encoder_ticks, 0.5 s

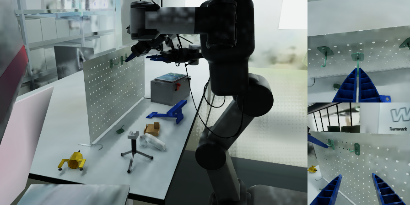R joints 15 -34 -12 -111 55 -43 1, 397 -231 301, 77 64 1, 64 -77 0, 58. L joints -94 34 -75 -117 40 95 -8, 446 -26 327, 76 -7 -65, -10 -100 -1, 3. Camera -49 1175 575, 27 -90 -34, -96 -29 0
2223,1656,1906,785,2670,1560,2060,58,981,2438,1189,716,2501,3134,1961,3

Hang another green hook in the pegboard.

2222,1657,1906,786,2670,1560,2059,58,951,2380,1182,794,2520,3157,1924,0
